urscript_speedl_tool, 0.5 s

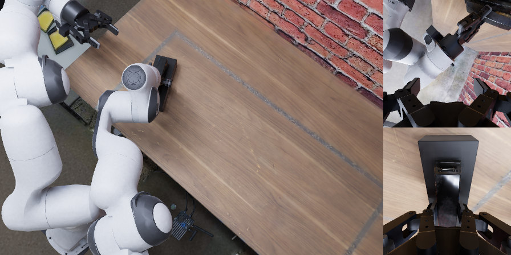R -126 1224 556, 10 91 40, -96 -1 27, 31. L -271 1030 611, 79 14 -59, 50 40 77, 85. Camera 1325, 0 96 29, 100 0 0

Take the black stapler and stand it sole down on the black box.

speedl(in_tool([0.005, -0.001, 0.011, 0.00, 0.01, 0.00]), a=5) # right
rq_move(255) # right
speedl(in_tool([0.000, 0.000, 0.000, 0.00, 0.00, 0.00]), a=5) # left
rq_move(0) # left
